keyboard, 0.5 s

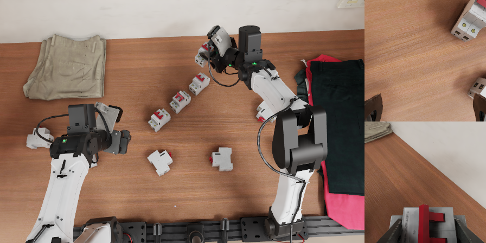R 74 738 543, -66 45 60, 63 -9 77, 43. L -212 774 252, 19 89 41, 97 -10 -24, 79. Camera 904, -1 93 36, 100 1 0

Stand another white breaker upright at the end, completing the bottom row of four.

R> a76 r63 s69 i5 e3 j5 x11 L> a81 f22 s53 k15 q26 j1 x9
